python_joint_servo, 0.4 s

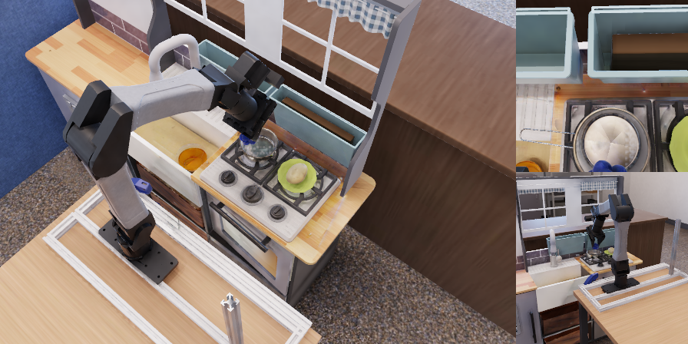R joints -8 89 66 -36 -5 -6, 350 -39 112, 52 1 -86, 0 -100 -1, 39. Camera -163 -485 982, 43 34 -84, 63 -78 0
arm.servo_j([-0.137, 1.559, 1.159, -0.635, -0.082, -0.110])
arm.gripper.move(0.039)

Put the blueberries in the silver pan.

arm.servo_j([-0.144, 1.665, 1.192, -0.598, -0.079, -0.121])
arm.gripper.move(0.035)
